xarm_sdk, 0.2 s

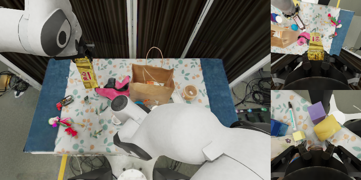R 317 -39 37, -12 -22 -97, -60 79 -10, 72. L 542 189 355, 5 4 -100, -12 99 3, 49. Camera 181 -35 883, 39 1 -92, 0 -100 -1
right.set_servo_cartesian([317.2, -38.6, 36.5, -173.9, -12.8, -144.2])
right.set_gripper_position(721)
left.set_servo_cartesian([541.9, 188.7, 355.4, 178.2, 3.4, -173.0])
left.set_gripper_position(489)

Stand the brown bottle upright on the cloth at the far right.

right.set_servo_cartesian([339.2, -23.3, 28.5, -174.8, -20.9, -144.9])
right.set_gripper_position(723)
left.set_servo_cartesian([542.1, 188.6, 355.4, 178.2, 3.4, -173.0])
left.set_gripper_position(486)
